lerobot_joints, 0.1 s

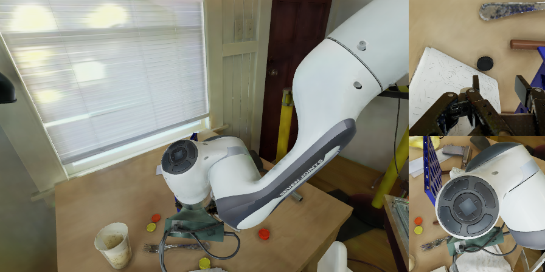R joints 27 39 -9 -98 -27 131 112, 654 147 99, 12 -40 -91, 95 30 0, 48. Camera 429 522 601, 42 -78 -47, -89 -45 -7
{"j1.pos": 27.2, "j2.pos": 38.7, "j3.pos": -8.7, "j4.pos": -97.7, "j5.pos": -27.4, "j6.pos": 130.8, "j7.pos": 112.2, "grip.pos": 55}

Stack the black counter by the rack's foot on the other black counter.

{"j1.pos": 18.4, "j2.pos": 28.3, "j3.pos": -1.4, "j4.pos": -107.0, "j5.pos": -16.5, "j6.pos": 134.6, "j7.pos": 96.8, "grip.pos": 63}
